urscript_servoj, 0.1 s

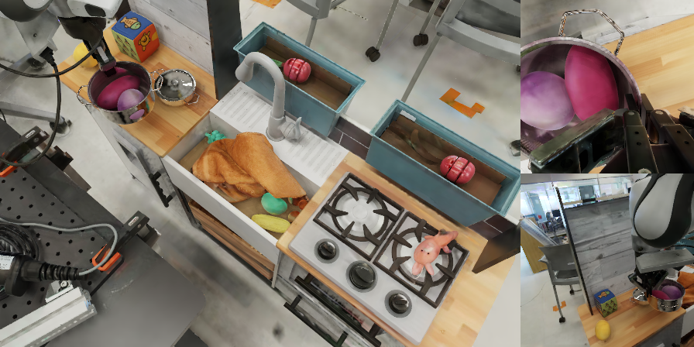R joints 25 37 -5 -119 4 158 33, 539 202 137, 0 0 -100, 26 96 0, 8. Camera 323 -401 766, 34 29 -90, 65 -76 0
servoj([0.4422, 0.6463, -0.0821, -2.0695, 0.0774, 2.7498, 0.5717])
rq_move(232)

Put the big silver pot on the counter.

servoj([0.4945, 0.8021, -0.0850, -1.8781, 0.0805, 2.7144, 0.6417])
rq_move(255)
